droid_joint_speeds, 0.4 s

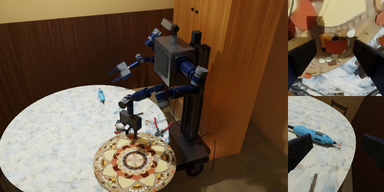R joints -139 69 120 -145 32 35 -15, 383 -401 129, 92 -2 -38, 11 -95 30, 86. L joints -16 68 46 -87 68 -53 96, 413 256 42, 0 1 -100, 54 -84 -1, 67. Camera 789 1534 1275, -29 -77 -56, -94 35 0

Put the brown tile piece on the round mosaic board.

[0.00, 0.00, 0.00, 0.00, 0.00, 0.00, 0.00, 0.00, -0.02, 0.35, -0.04, 0.50, -0.39, -0.20, -0.51, 0.23]
